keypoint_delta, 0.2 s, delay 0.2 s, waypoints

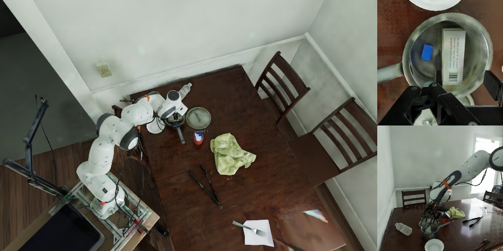R -105 1555 886, -4 98 20, -17 -21 96, 59. Camera 1692, 0 89 45, 100 0 0

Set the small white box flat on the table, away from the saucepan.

R504500502502500495499499503
